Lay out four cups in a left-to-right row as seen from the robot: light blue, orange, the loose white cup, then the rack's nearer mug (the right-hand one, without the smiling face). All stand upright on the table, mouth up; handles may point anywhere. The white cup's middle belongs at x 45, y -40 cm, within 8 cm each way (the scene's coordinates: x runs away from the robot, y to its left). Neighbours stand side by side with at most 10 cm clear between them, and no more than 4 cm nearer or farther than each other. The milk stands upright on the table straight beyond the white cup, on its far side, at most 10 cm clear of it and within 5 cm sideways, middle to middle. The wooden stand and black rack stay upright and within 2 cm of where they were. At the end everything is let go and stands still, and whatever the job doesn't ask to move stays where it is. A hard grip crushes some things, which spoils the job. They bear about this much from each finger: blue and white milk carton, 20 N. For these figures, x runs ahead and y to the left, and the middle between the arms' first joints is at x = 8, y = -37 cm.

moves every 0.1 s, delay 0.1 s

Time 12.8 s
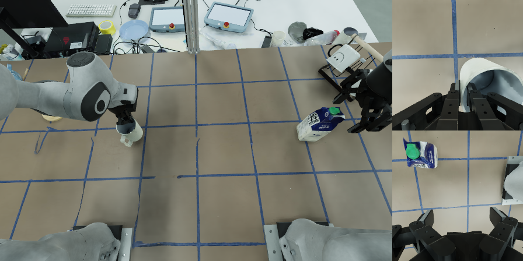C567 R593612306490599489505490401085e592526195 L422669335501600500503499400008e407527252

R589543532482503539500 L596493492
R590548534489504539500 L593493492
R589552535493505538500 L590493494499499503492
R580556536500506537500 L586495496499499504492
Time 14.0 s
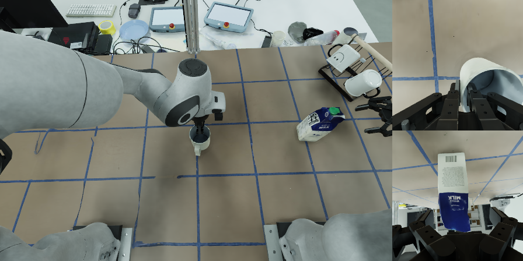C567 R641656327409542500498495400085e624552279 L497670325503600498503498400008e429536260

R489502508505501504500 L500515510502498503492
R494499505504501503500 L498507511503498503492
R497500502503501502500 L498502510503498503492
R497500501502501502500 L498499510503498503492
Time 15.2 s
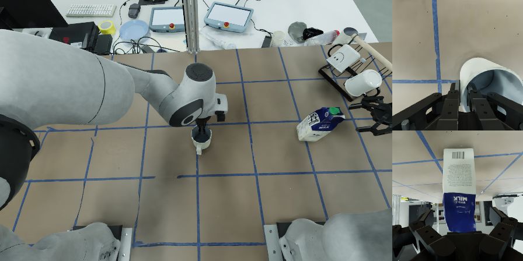C567 R638657330407538502497499400085e624554280 L498674328500600500504500400008e431540263

hold
hold
hold
hold
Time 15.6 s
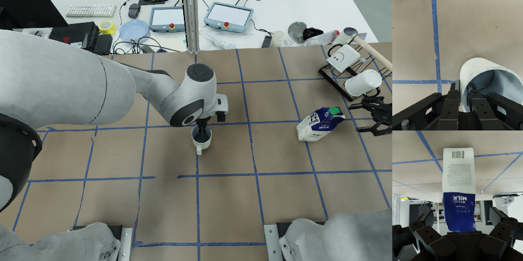C567 R638657330407537503497500400085e625554280 L498675328500600500504500400008e432540263

hold
R497501502 L500504499
R493503504 L500508499
R482508504 L500510499
R472513503 L500512500
R463519502 L501510501
R457522501 L502507502
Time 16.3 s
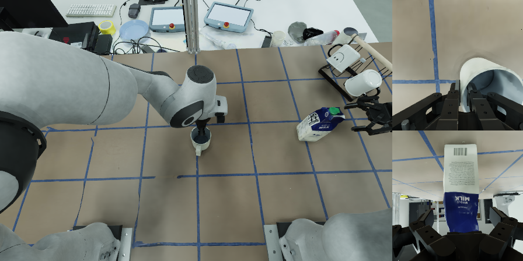C567 R633659331406535502497500400085e624554281 L497677327499600499504499400008e432541264

R459523500 L503505502
R462523499 L503505502
R469523498500500497500 L503505501
R473522498500500497500 L503505502
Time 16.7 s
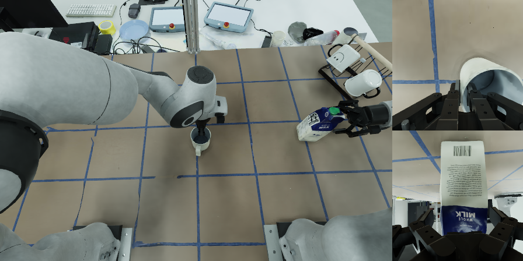C567 R621666331406535501498499400085e620554283 L497677327499600499504499400008e432541264

R479520498500500497500 L503504501500499499520
R482518499 L502504500500499499520
R487516499 L502504500500499499520
R490514499 L501502499500500499511
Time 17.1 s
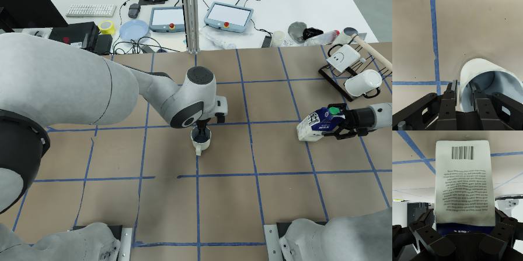C567 R614671331406535501498499400085e618554284 L498678328500600500505500400022e432541265

R494512499 L499499499
R496511499 L499495500
R498509499 L499494500
R499509498 L498494500
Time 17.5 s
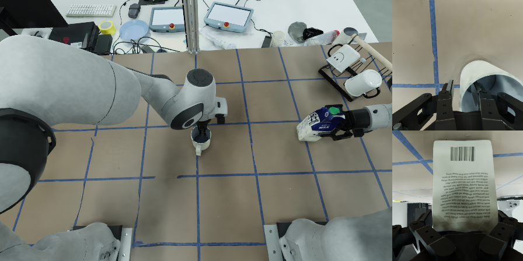C567 R612672331406535501498499400085e618554284 L498679328501600500505500400028e433542266

R499508498 L498495499
R499508499 L497496498
R499508499 L497496498
R499508499 L497496497
R499508499 L497496497
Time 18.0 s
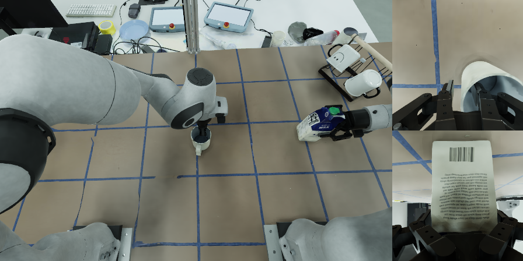C567 R612673331406535502498499400085e618554284 L499679328501600501505500400028e433542265

R499506499 L497497497
R499504500 L497498497
R500502500 L498500497
L498501497
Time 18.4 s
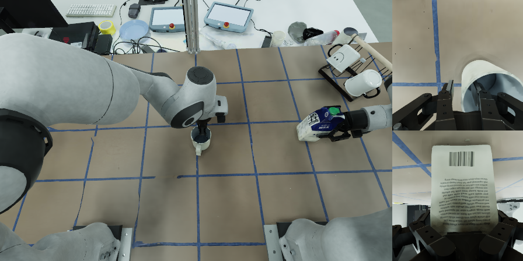C567 R612674330407537501498499400085e617554285 L498678328500600500505500400028e433542265

R502500500 L498501498
R502500499
hold
hold
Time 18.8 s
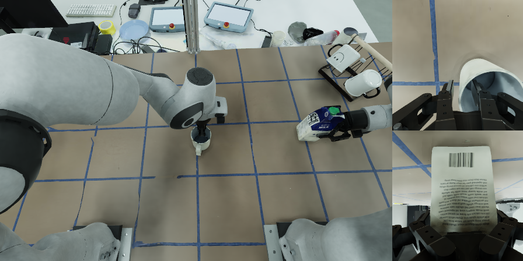C567 R612674330407537501498499400085e617554285 L498678328500600500505500400028e433541265

hold
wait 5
L502501499
R500499500500500500494 L502497499
R500498500500500500494 L502493499
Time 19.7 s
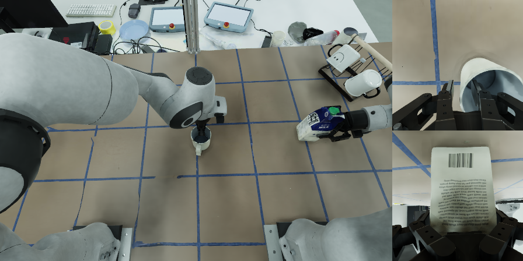C567 R612674330407538501498499400085e617554285 L497678328500600500504500400028e432541265

R500495500500500500495 L502481499
R500493500 L501470499
R500487500 L496462498498497501540
R500481500 L491457497496494502540
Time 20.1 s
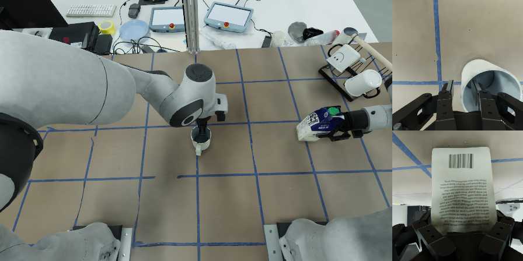C567 R612674330407538502498499400079e617553285 L498674328501600501505501400028e431539263

R500476500 L479456497491485502540
R499472500 L469457498487478502540
R498475499 L456457499483469502533
R498478497 L447456501480462501522
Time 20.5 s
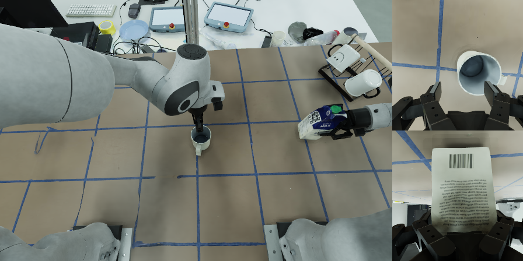C567 R613671331407538502498501400079e616552284 L492661327501600492519492402069e426534257

R498484496 L440458500477457500510
R498488496 L436459500476455499500
R498490496497500500500 L432464498475454497500
R498490496497500500500 L429468495475454495500
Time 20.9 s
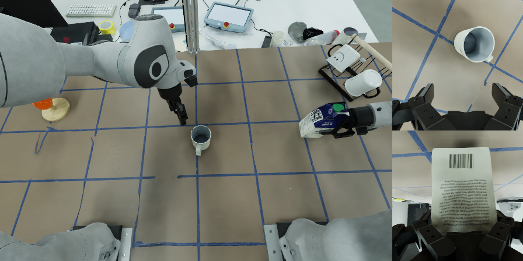C567 R613669331407538503498502400079e616550282 L474648327512595471555469423085e417529253

R498490496497500500500 L424475491475455492500
R498490496 L419480488475455491500
R499491497 L415486485476456488500
R499493497 L413490484477456487500
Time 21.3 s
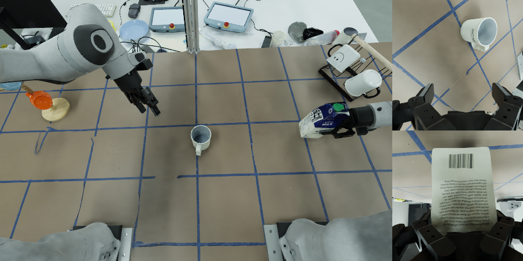C567 R612668331407537503497501400079e615550282 L450641325538583459577447464085e408527250

R500496496 L412495484479458484500
R500499496 L412499485481461483500
R500501497 L413503486484464481500
R500502499 L413507489487466480500
